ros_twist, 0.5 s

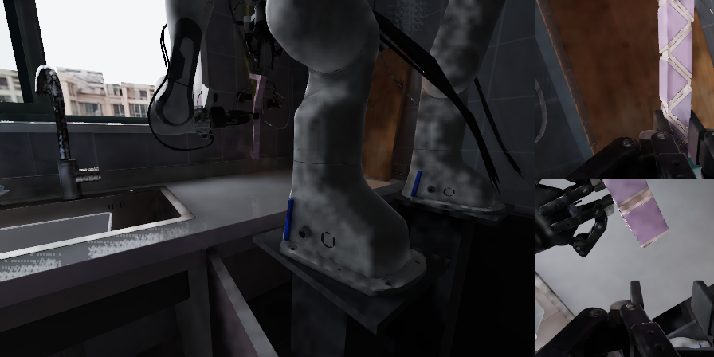R 392 89 402, 0 4 -100, -58 -81 -3, 40. L 470 85 253, -23 -97 9, -94 20 -28, 16. Camera -251 521 183, 81 -55 -19, -56 -83 0

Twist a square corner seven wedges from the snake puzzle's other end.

right_twist: {linear: {x: 0.006, y: -0.015, z: -0.032}, angular: {x: 0.06, y: 0.04, z: -1.46}}
right_gripper: {position: 0.040}
left_twist: {linear: {x: -0.014, y: -0.015, z: -0.009}, angular: {x: 0.27, y: 1.36, z: 0.01}}
left_gripper: {position: 0.000}
